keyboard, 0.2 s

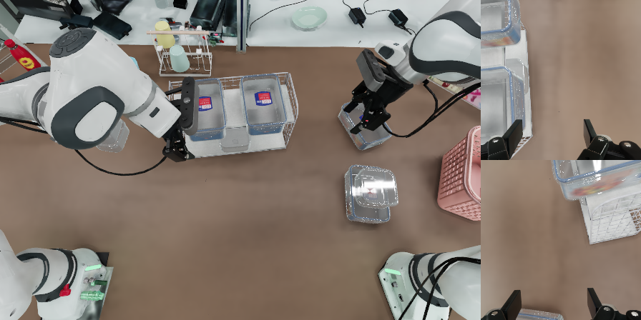R 311 623 395, -40 90 -18, 1 20 98, 79. L -128 598 311, 33 94 1, 3 0 -100, 74. Camera 909, 0 91 40, 100 0 0

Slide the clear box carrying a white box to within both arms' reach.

R> d54 f10 s13 k2 e1 j1 x8 L> d19 f22 s20 e1 x8
